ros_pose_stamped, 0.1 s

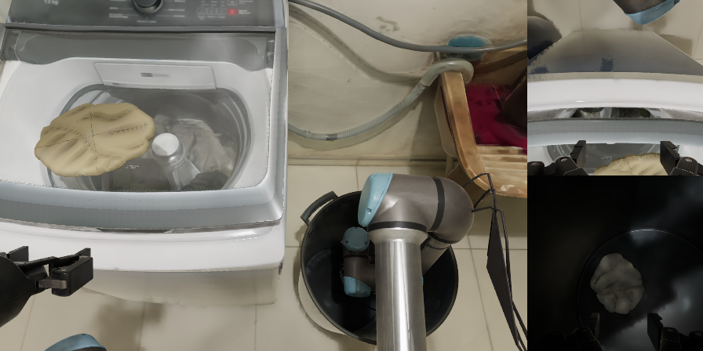R 424 -250 194, -6 -18 -98, -85 53 -5, 54. L 260 358 1076, 48 0 -88, 1 100 1, 78. Camera 158 79 1575, 41 0 -91, 2 -100 0
right_pose: {position: {x: 0.4243, y: -0.2505, z: 0.1936}, orientation: {x: 0.479, y: -0.872, z: 0.066, w: 0.070}}
right_gripper: {position: 0.0539}
left_pose: {position: {x: 0.2602, y: 0.3578, z: 1.0761}, orientation: {x: 0.007, y: 0.969, z: 0.003, w: 0.248}}
left_gripper: {position: 0.0784}

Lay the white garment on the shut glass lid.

right_pose: {position: {x: 0.4111, y: -0.2681, z: 0.1137}, orientation: {x: 0.496, y: -0.856, z: 0.104, w: 0.102}}
right_gripper: {position: 0.0544}
left_pose: {position: {x: 0.2604, y: 0.3578, z: 1.0760}, orientation: {x: 0.007, y: 0.969, z: 0.003, w: 0.248}}
left_gripper: {position: 0.0785}
